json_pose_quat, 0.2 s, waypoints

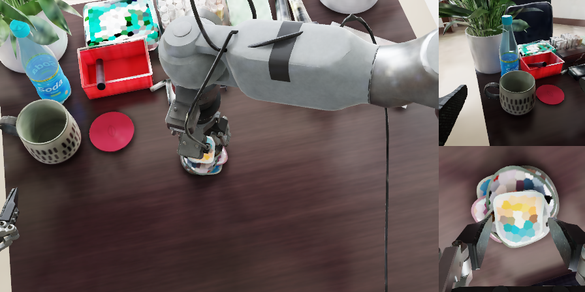R 512 7 28, 1 0 -100, 41 91 1, 58. L 419 336 233, 92 -25 -28, -26 -97 2, 100. Camera 107 54 908, 41 -8 -91, -19 -98 0
{"right": {"position": [0.512, 0.007, 0.028], "rotation": [0.004, 0.212, 0.977, 0.002], "gripper": 0.058}, "left": {"position": [0.419, 0.336, 0.233], "rotation": [0.088, 0.796, -0.097, 0.592], "gripper": 0.100}}

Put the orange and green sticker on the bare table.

{"right": {"position": [0.510, 0.007, 0.026], "rotation": [0.003, 0.211, 0.977, 0.003]}}
